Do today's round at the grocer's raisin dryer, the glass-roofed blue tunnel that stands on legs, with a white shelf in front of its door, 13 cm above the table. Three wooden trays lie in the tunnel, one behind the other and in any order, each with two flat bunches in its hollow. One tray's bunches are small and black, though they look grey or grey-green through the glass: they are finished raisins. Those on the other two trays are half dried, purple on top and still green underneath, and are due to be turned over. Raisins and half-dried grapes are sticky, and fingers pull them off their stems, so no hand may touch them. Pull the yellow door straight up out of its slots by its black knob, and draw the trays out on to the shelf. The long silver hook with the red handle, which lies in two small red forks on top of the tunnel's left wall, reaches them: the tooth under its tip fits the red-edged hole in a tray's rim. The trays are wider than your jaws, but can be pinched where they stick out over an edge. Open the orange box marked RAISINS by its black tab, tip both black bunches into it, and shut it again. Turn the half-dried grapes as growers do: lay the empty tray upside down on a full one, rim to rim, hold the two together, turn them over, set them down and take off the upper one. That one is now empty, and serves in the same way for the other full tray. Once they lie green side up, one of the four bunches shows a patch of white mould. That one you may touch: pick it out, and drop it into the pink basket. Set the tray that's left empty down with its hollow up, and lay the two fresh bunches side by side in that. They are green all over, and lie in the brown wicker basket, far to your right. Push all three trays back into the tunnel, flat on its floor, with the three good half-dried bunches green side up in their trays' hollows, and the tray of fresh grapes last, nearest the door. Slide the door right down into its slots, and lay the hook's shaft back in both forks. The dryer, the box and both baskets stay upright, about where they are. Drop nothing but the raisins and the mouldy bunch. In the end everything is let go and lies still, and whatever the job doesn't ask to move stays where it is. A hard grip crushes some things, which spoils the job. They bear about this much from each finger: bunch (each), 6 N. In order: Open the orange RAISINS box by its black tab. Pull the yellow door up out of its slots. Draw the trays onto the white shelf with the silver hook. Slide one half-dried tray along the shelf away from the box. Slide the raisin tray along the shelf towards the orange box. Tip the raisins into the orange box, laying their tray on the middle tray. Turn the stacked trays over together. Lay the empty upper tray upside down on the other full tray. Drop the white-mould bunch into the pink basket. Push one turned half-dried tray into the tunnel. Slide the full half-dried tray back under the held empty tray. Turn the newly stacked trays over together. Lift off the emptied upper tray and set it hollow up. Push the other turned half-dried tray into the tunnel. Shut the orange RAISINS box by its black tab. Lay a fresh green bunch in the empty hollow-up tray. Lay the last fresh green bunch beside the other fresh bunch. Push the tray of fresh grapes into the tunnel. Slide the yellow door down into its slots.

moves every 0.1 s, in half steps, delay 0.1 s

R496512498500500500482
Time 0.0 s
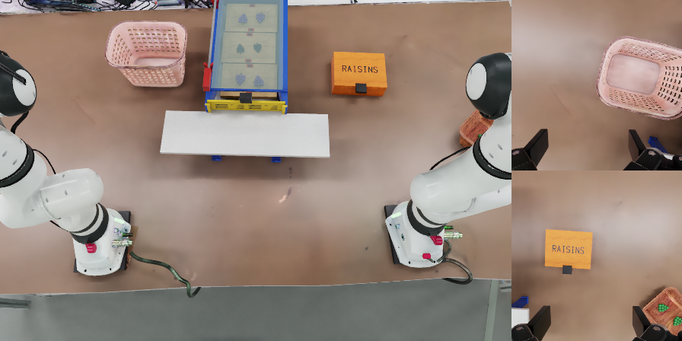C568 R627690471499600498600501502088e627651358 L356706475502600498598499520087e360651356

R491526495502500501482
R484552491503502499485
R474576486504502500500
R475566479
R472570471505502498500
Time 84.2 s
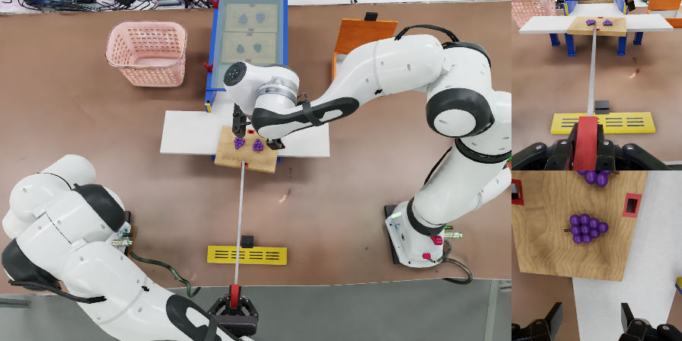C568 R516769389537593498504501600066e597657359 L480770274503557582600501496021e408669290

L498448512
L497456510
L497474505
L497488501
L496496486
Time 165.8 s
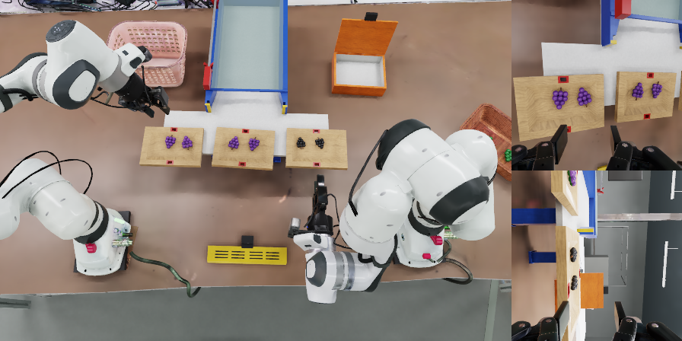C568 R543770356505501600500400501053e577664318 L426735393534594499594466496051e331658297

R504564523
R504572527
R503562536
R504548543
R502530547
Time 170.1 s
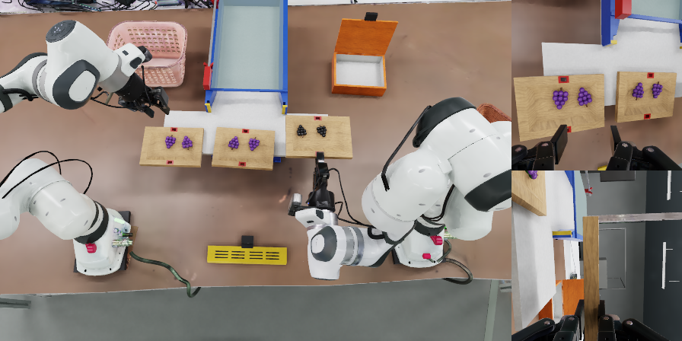C568 R543757370503500600502400500017e593654322 L426735393534594499594466496051e331658297

R508496493498506495490
R507496492498506495490
R504496493500504496490
R501494494
R498494495
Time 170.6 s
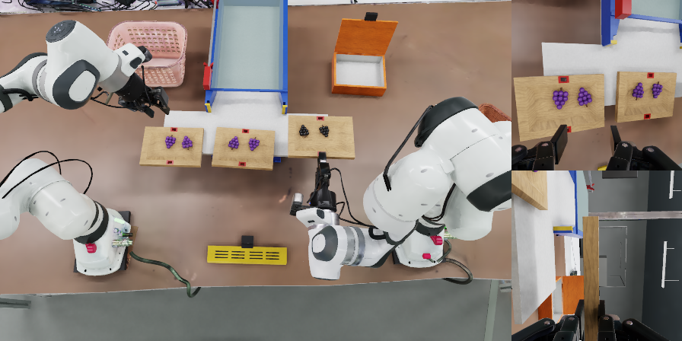C568 R544757370505500600500400500017e593654322 L426735393534594499594466496051e331658297

R497494496
R497496496
R497496496
hold
hold
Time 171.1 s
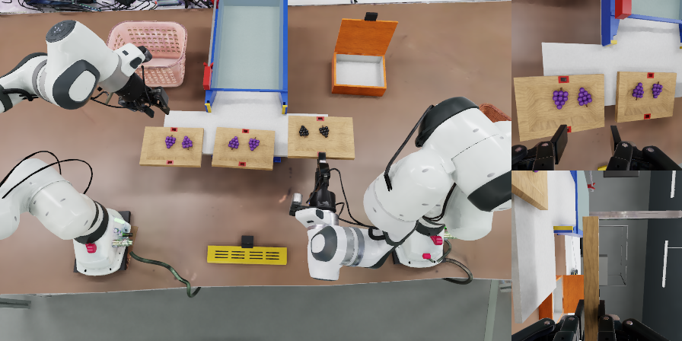C568 R544757369505501600500400501017e594653322 L426735393534594499594466496051e331658297

hold
hold
hold
hold
hold
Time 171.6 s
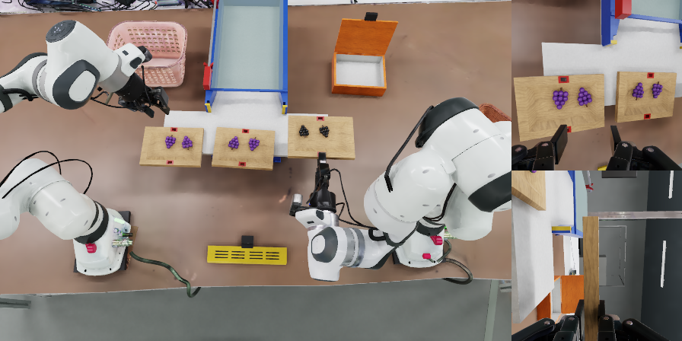C568 R544756369505500600500400500017e594654322 L426735393534594499594466496051e331658297

R501504503
R503500511500512500490
R505496521500522500490
R507490533499536502490
R507486545497546501490
R507486554497554501490
R508486557498558499490
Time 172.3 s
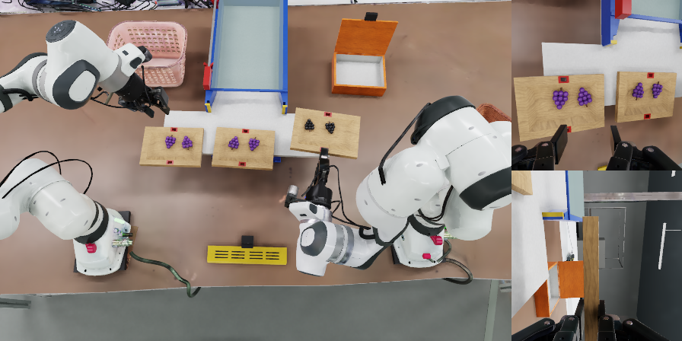C568 R546753372521500598500400499017e591655324 L426735393534594499594466496051e331658297

R507488558498558499490
R508490557498558499490
R510494569497554501490
R515494581496550503490
R513496576496540503490
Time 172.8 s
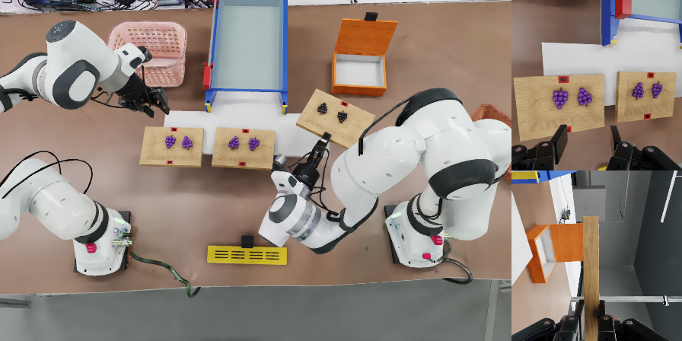C568 R549749383553500585500400500017e584658330 L426735393534594499594466496051e331658297

R519498583495532504490
R520500584495524504490
R524502590494518506490
R516506575495512504490
R514508583494506506490
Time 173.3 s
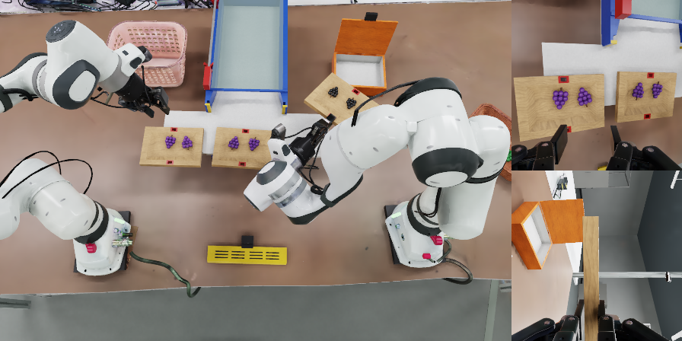C568 R554748396569503573502400502017e583659337 L426735393534594499594466496051e331658297

R511508593493502508490
R513506605492500510490
R512504591493498508490
R515500594493498508490
R515498597492498510490
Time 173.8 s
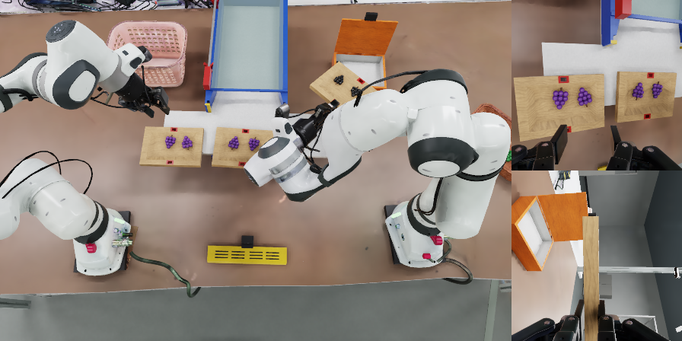C568 R557749410573507568504400505017e584659341 L426735393534594499594466496051e331658297

R517498607494498511490
R515498590495496509490
R517498594495496509490
R516500595493496508490
R518500605492498510490
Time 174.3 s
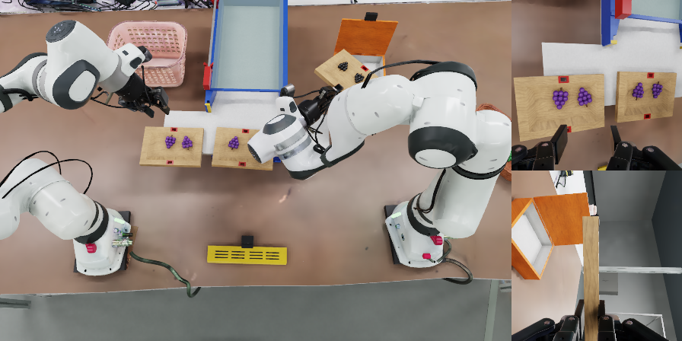C568 R561749424575511565508401508017e587658345 L426735393534594499594466496051e331658297

R513498589495496509490
R517500594494496511490
R518502596492496511490
R522504606489496512490
R518500587492494511490
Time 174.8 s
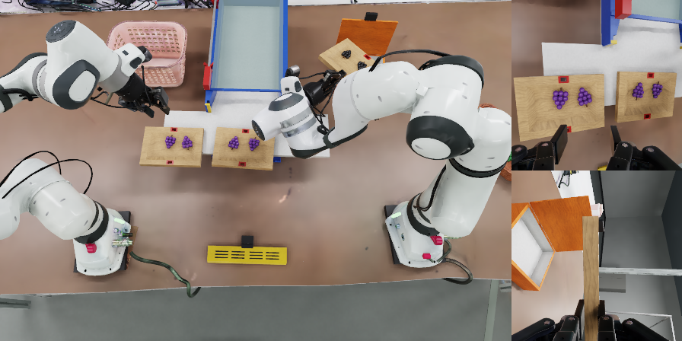C568 R565750438576517563513402512017e589658349 L426735393534594499594466496051e331658297

R523508583485490519490
R527516576478486527490
R529522559472482535490
R535522540468480537490
R542522519466478536490
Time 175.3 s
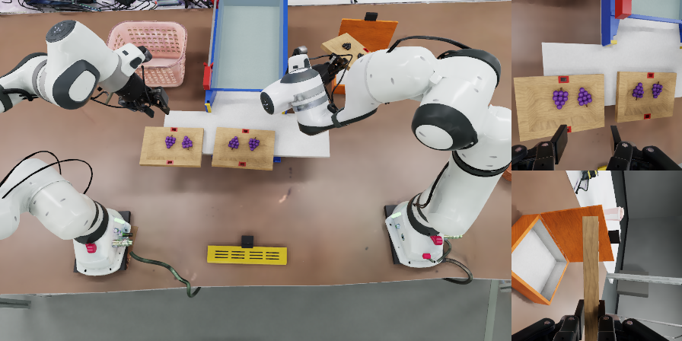C568 R569753451571535561525406523017e595656352 L426735393534594499594466496051e331658297

R544524503466476538490
R546526495465472535490
R549528495465470535490
R551526494464470533490
R551526494464470533490
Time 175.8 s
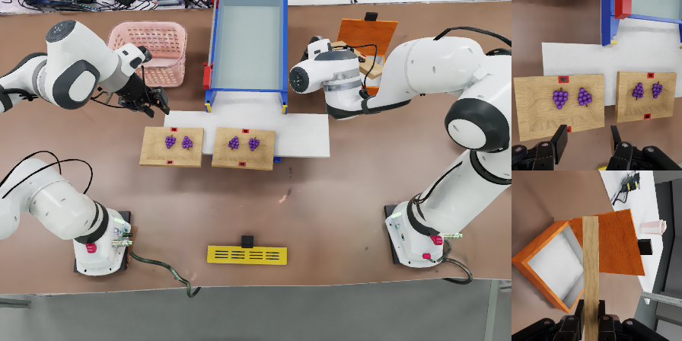C568 R575758455554560559538420546017e610650347 L426735393534594499594466496051e331658297

R549524495465468531490
R545522497465466531490
R542516502464466528490
R537510507465464526490
R534504512467464523490
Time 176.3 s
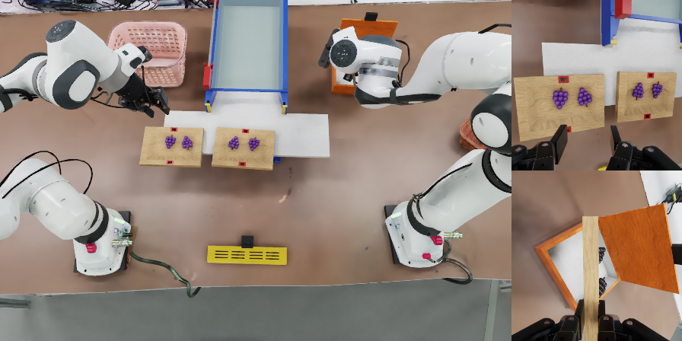C568 R584763457533580549540441570017e621647343 L426735393534594499594466496051e331658297

R533502515468462521490
R531502519468464521490
R530500521468464521490
R524498531468470521490
R517494544469476519490
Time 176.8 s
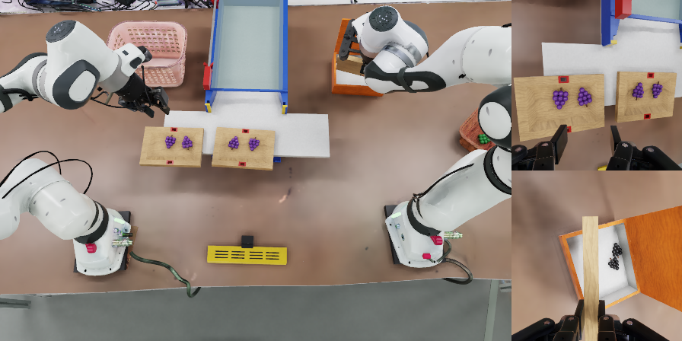C568 R591765459514594531529466589017e625647343 L426735393534594499594466496051e331658297

R511498554469486515490
R510502558470492509490
R505504553479496505490
R506506551483498502490
R509506546483500502490
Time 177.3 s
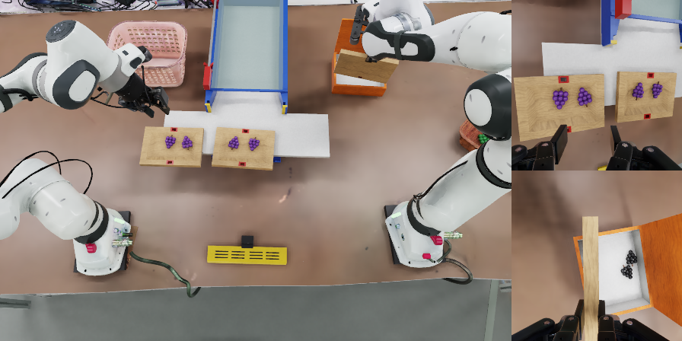C568 R593764464502599513524487596017e621649350 L426735393534594499594466496051e331658297

R513502543483500502490
R519500545485502503490
R521500545486502501490
R523502545486502501490
R523502542487502502490
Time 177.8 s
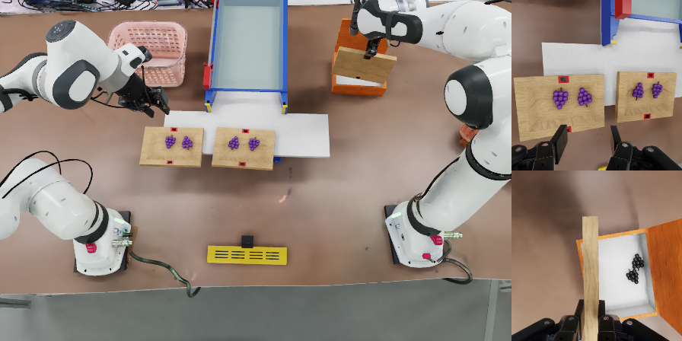C568 R592765467500600501523499597017e615651357 L426735393534594499594466496051e331658297

R521502537493504501490
R519502531
R519502524
R517500519
R518498517
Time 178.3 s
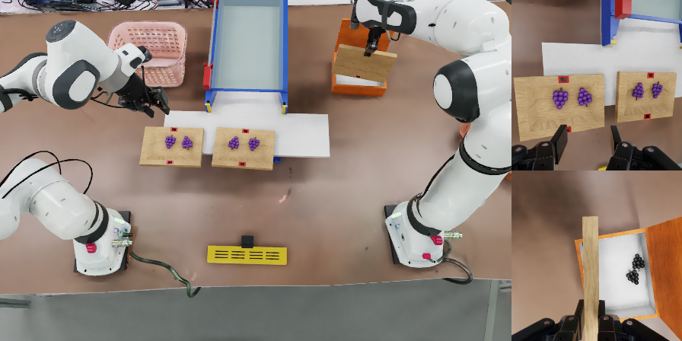C568 R592766470499600496523504597017e612654362 L426735393534594499594466496051e331658297

R518498517
R517498514
R511500508
R504502505
hold
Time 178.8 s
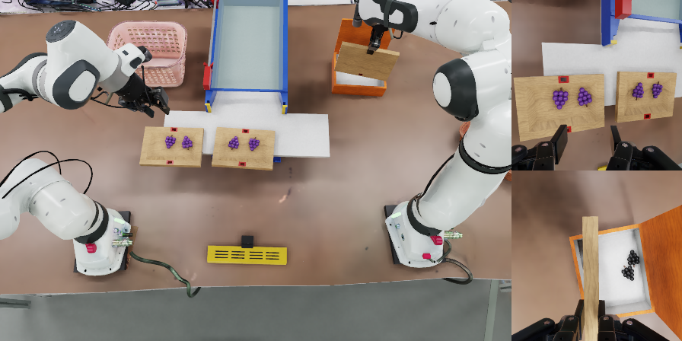C568 R595765472499600496525504597017e612654363 L426735393534594499594466496051e331658297

R496502500
hold
hold
hold
hold
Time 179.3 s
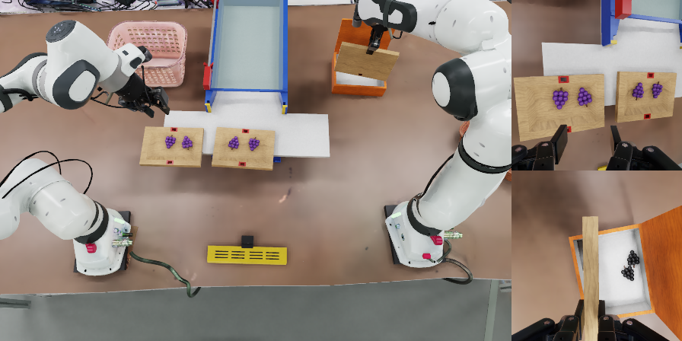C568 R595765472499600496525504597017e612654363 L426735393534594499594466496051e331658297

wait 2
R497490494505502498490
R492482486512506495490
R483464473526514489490
R476448460538520484490
R469436440545524484490
R463430425549524486490
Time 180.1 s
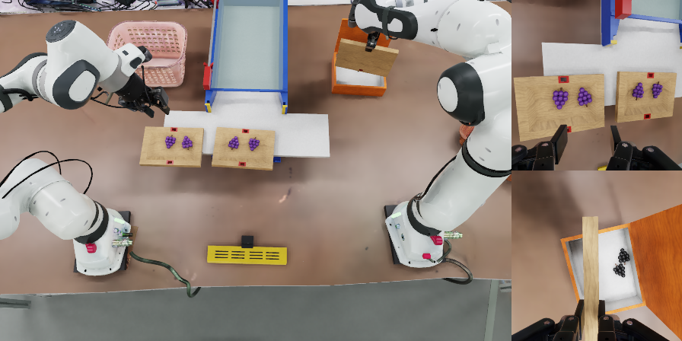C568 R593761473506600506530492595017e614652358 L426735393534594499594466496051e331658297

R463432418550524488490
R463434418551524489490
R458446411550522488490
R452454408551520487490
R460470423537512491490
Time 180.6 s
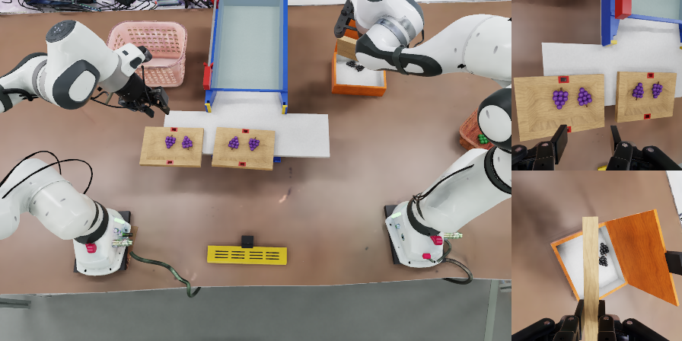C568 R586749462522592532541461583017e625647342 L426735393534594499594466496051e331658297

R462480420534510489490
R466484420531510485490
R465486417532510483490
R458488411533510481490
R456488410533508481490
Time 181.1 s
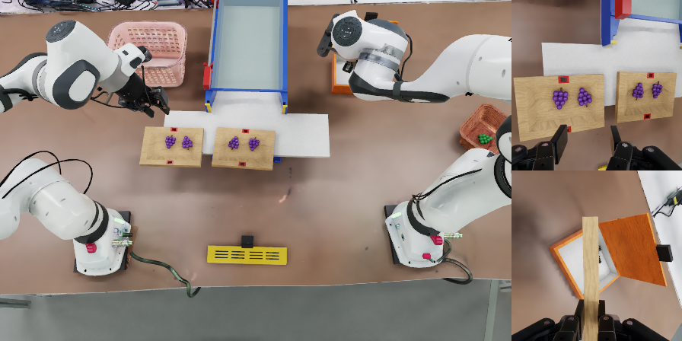C568 R577746449533582547543443570017e628646334 L426735393534594499594466496051e331658297

R456488410536508481490
R470490434528504486490
R471490436528504486490
R470490438529504484490
R461490429533506481490
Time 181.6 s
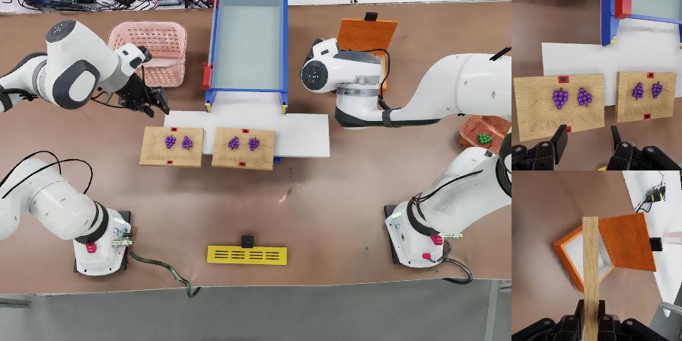C568 R568744435544570556539429558017e625646331 L426735393534594499594466496051e331658297

R464494444526504485490
R460496444527502483490
R456492447530502482490
R450490441534504480490
R452490454529502484490
